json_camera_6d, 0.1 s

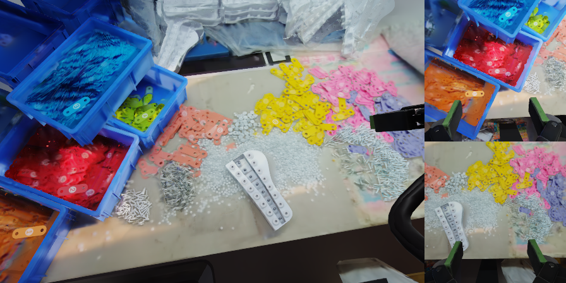R 322 -42 473, -6 -1 100, 98 -18 6, 90. L -385 52 416, -7 -3 100, 99 -12 7, 91. Camera 790, 0 -44 -90
{"right": {"position": [0.322, -0.042, 0.473], "rotation": [-0.176, -0.984, -0.024, 0.983, -0.177, 0.057], "gripper": 0.090}, "left": {"position": [-0.385, 0.052, 0.416], "rotation": [-0.121, -0.992, -0.034, 0.990, -0.123, 0.071], "gripper": 0.091}}

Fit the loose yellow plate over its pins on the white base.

{"right": {"position": [0.318, -0.046, 0.479], "rotation": [-0.178, -0.984, -0.024, 0.982, -0.179, 0.058], "gripper": 0.051}, "left": {"position": [-0.384, 0.051, 0.422], "rotation": [-0.114, -0.993, -0.034, 0.991, -0.116, 0.068], "gripper": 0.051}}
